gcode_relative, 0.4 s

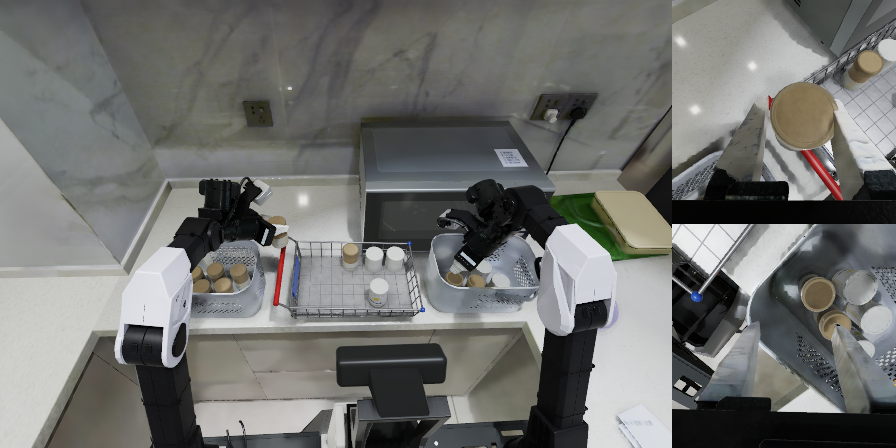R 374 -246 196, 20 15 -97, 67 -74 2, 60. L 460 204 254, 60 -54 -58, -66 -75 1, 46. Camera -94 66 835, 69 -1 -73, -3 -100 -1

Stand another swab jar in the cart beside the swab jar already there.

T1 G91 G1 X13.1 Y-96.3 Z-49.1 A-4.4 B5.6 C2.0 S59.5
T2 G91 G1 X8.3 Y-80.0 Z-57.0 A-0.5 B-1.4 C-5.3 S29.5
